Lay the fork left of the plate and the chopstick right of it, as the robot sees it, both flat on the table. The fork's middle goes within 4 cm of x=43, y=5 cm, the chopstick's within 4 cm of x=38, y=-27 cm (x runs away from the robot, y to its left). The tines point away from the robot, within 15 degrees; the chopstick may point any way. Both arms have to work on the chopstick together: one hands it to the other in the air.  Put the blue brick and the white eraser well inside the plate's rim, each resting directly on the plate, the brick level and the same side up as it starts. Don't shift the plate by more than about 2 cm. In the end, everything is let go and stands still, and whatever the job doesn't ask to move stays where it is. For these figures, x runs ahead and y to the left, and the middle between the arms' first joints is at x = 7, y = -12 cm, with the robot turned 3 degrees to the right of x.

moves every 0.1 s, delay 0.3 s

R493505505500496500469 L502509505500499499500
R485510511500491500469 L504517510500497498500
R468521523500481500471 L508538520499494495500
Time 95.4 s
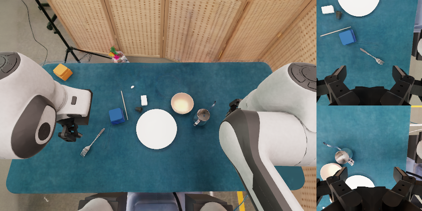C567 R561639288500600498498498400085e560551171 L435635290499600501502501400085e436552171

R453532532499473500487 L513557528498491493500
R440543541498467500500 L517574535497488490500
R433549546497464500500 L518584539496486489500
R431551550496462501500 L519587541496486489500
R431550552495461501500 L520587542496486489500
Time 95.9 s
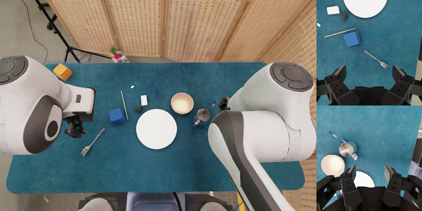C567 R554642293501600502516502401054e561549177 L436643296502600505505505400085e436550177

R431549553495461501500 L520583541497486489500
R432549553496462501500 L520578540498487490500
R432549553497462501500 L515568535498491492500
R432549553497461500500 L511560530499493494500
R433549553498461500500 L507547522499496496500
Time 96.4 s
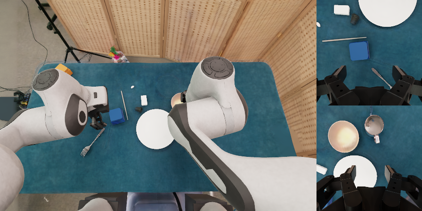C567 R529658309501600502561501421054e559544204 L442672309515599506523502403085e436544208

R433549554498461499500 L505537515499498497500
R434549554498461499500 L504522509
R433550554499461499500 L504512506
R437552552499462499500 L504505505
R440553550499463500500 L504502503
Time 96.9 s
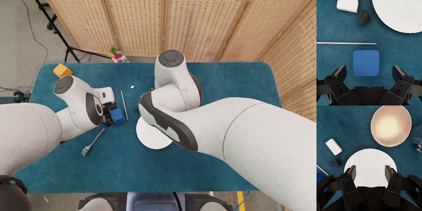C567 R504673325500600501591501459054e549550233 L444691317521598506531499405085e437548232

R452554540499469500500 L504502502
R464553532499475500500 L504503501
R478546522499484499500 L504503501
R488538514500491499500 L503503501
R493523509500495499500 L501503501
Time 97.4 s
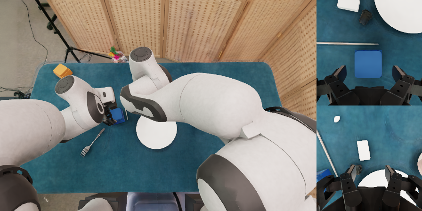C567 R483690340500600500600500503054e540564255 L444693318521598506531499405085e438549235

R496512506501496500500 L500503501
R497504504501497500500 L499502501
R498502503 L499501501
R498502502
R499503502
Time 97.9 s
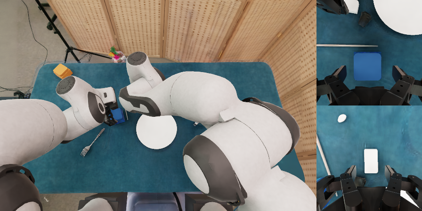C567 R479701343499600499599501512054e537573263 L445693318522597506531499405085e438549236

R499503501
R498503501
R498503501
R498503501
R498503501
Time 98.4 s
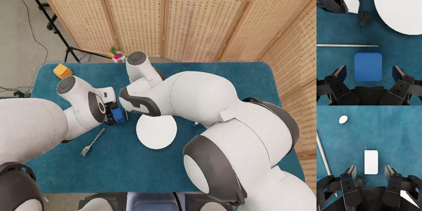C567 R479701344500600500599500513054e537573263 L445693319522597506531499405085e438549236

R499502501
hold
hold
hold
hold
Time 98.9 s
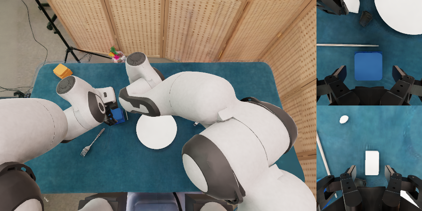C567 R479702344500600500599500514054e536574264 L445693319522597506531499405085e438549236

hold
R502505504 L500507500
R503510510 L501515500
R503516510 L501523501
R503520510 L502529502500499501500
R504519507 L503529503
R504516506 L504526504
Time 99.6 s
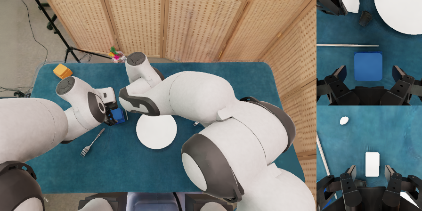C567 R478703345500600500599500514054e536575265 L445694318522597507531499405085e438550237

R504509504 L504520505
R504504504 L503515505
R504500504 L502509505
R504499504 L502505504
R504499503 L502502504
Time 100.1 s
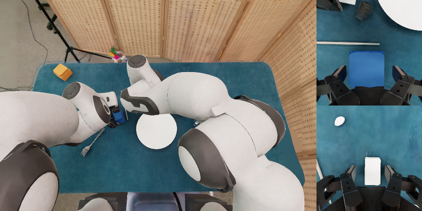C567 R478709346499600499599501514054e535579267 L445703318521598506531499405085e439553244

R504500503 L502501504
R504500502 L502501503
R503500501 L502502503
L501502502
L500502502
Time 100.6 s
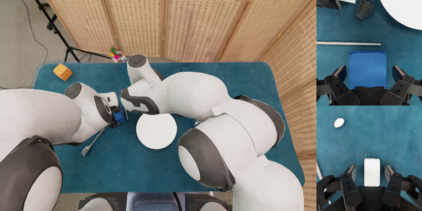C567 R479709347499600500599501514054e535579268 L445704319521598506531499405085e440554246

L498502501
L498501501
hold
hold
hold
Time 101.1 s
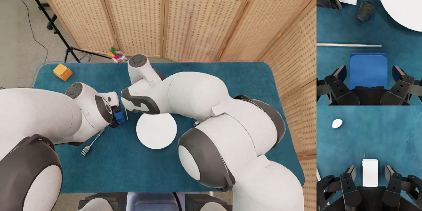C567 R479709347500600500599500514054e535579268 L446705319521597507532499405085e439554247

hold
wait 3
R500500499500500500460 L500500499500500500460
R500500499500500500460 L500500499500500500460
R500500499500500499460 L500500499500500500460
R500501499500500499463 L500500499500500500460
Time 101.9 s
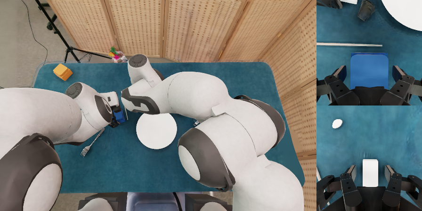C567 R479709347500600500599500514052e535579268 L446705319521597507532499405083e439554247

R500501499500501500472 L500500499500500500460
R500501499500501500472 L500500499500500500460
R500491499500501500472 L500491499500500500460
R500481499 L500482499
R500464499 L500464499
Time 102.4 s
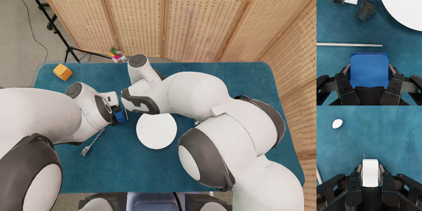C567 R479709347500600500599500514028e535579268 L446705319521597507532500405063e439554246

R500448499 L500448499
R501446496 L500443497
R500449494 L501445494
R501466492 L501461490
R501482491497501501490 L501478486
